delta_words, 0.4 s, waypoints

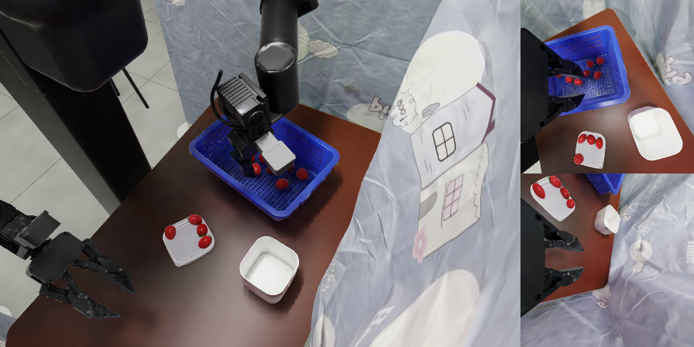R -255 619 146, 68 63 -37, -38 -12 -92, 40. L -3 654 473, 13 98 14, -80 18 -57, 40. Camera 803, 0 82 57, 100 0 0

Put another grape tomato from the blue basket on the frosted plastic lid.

R right 0 close 1 L right 107 down 44 away 49 tipaway 4 ccw 13 tipright 8 open 1
